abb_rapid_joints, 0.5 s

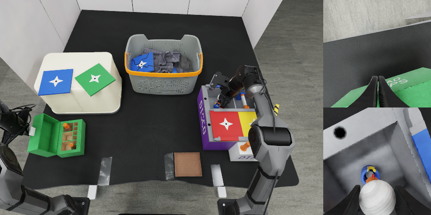R joints -2 121 -106 5 68 -67, 471 -299 131, 19 10 -98, 89 -44 13, 37. L joints 37 101 -72 4 61 -46, 277 526 138, 1 12 -99, 98 -19 -1, 0. Camera -4 -7 857, 50 -2 -87, 1 -100 2
T_ROB_R: MoveAbsJ [-2.0,121.0,-106.4,4.7,67.9,-66.7], vmax, fine, tool0;
T_ROB_R: g_MoveTo 37.1;
T_ROB_L: MoveAbsJ [37.2,101.4,-72.5,3.5,61.4,-45.7], vmax, fine, tool0;
T_ROB_L: g_MoveTo 0.0;

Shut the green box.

T_ROB_R: MoveAbsJ [-1.3,120.8,-103.4,3.2,64.9,-64.4], vmax, fine, tool0;
T_ROB_R: g_MoveTo 26.6;
T_ROB_L: MoveAbsJ [37.7,104.7,-68.4,3.6,53.6,-45.5], vmax, fine, tool0;
